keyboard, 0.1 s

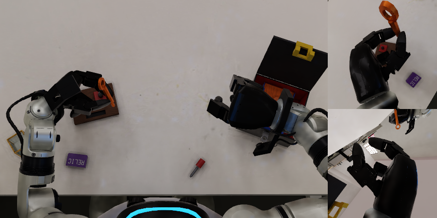R 126 749 295, -29 68 68, -96 -22 -18, 21, tips 5 71 130, 4 100 126, -40 44 61. L -131 775 303, 94 29 -20, -14 -22 -97, 9, tips -1 -80 127, -1 -93 130, -41 -42 56. Camera 874, -1 94 34, 100 1 0

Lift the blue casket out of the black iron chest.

R> d8 f4 w1 e2 l1 z8 L> a8 f1 w3 i1 q2 j1 x9
